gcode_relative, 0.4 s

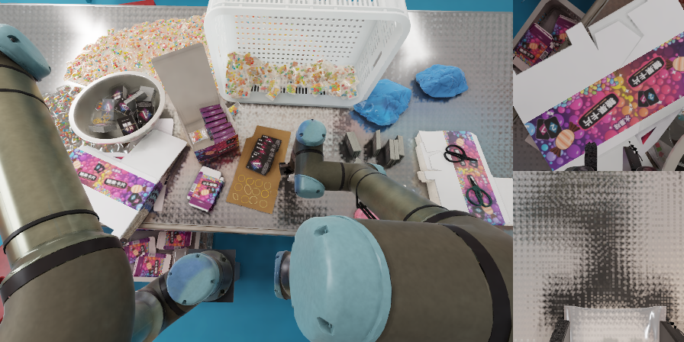R 353 -95 14, 0 0 -100, -5 100 0, 62. L 291 575 339, 0 0 -100, 81 59 0, 20. Camera 34 38 852, 37 2 -93, 1 -100 -2

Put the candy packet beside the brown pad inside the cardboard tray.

T1 G91 G1 X-0.5 Y0.0 Z41.6 A0.0 B0.0 C0.0 S53.7
T2 G91 G1 X0.0 Y0.0 Z0.0 A0.0 B0.0 C0.0 S19.5
